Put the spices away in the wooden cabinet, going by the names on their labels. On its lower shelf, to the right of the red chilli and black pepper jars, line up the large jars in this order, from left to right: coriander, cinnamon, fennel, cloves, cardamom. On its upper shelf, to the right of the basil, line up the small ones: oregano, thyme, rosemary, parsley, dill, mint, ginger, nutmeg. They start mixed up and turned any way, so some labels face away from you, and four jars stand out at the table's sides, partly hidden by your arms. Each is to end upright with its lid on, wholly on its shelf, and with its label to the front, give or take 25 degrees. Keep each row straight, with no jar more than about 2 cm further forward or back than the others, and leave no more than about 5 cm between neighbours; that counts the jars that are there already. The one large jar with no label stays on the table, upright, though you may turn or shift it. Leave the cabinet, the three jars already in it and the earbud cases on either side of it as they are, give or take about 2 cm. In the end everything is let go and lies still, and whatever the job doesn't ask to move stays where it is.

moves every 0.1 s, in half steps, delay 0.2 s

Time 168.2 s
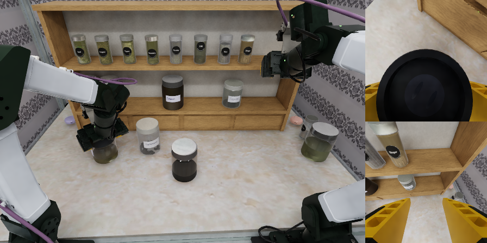C534 R573558400509554584599499490059 L433617388468587536576501565092

L499504494
L507486487
L516468478
L516454476498502502500
L518438480502502500500
L514430484
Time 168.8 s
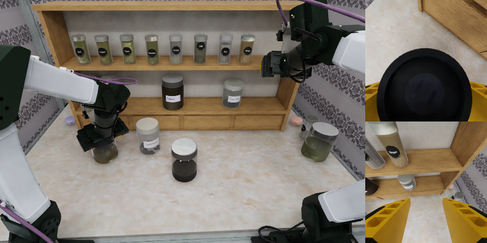C534 R573558400509554584599499490059 L433617387467587536576501565092

L513430487506500497500
L512440481
L512448477
L511448475498502502500
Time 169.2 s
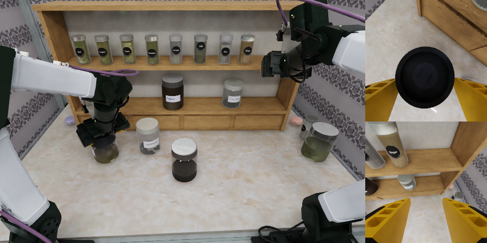C534 R573558400509554584599499490059 L436610386468587538576499565092

L511448473
L518444476500516504500
L522440478504528504500
L518444480511550507500
